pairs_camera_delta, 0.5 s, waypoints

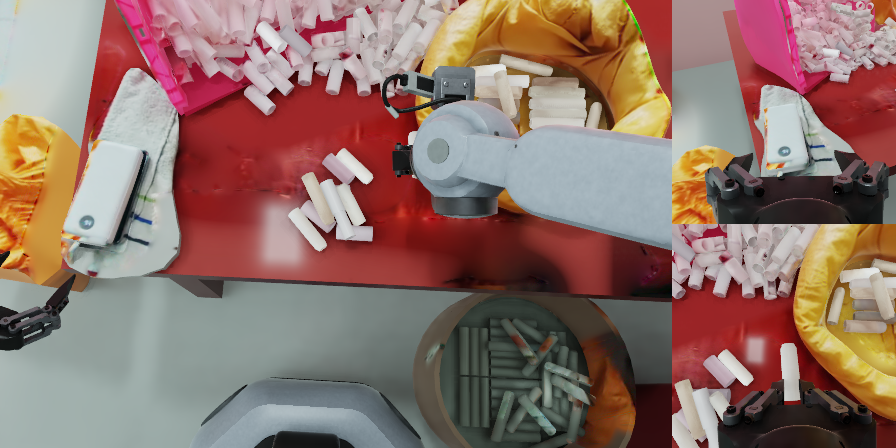R 116 -87 858, 0 -7 100, 100 -1 0, 16. L -373 53 774, 25 -61 75, 95 32 -6, 90. Camera 907, 0 -26 -97

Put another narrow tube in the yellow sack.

R: position x=+17 y=-25 z=-13 rotation rx=+0.6 ry=+0.7 rz=+4.0 grip=-16
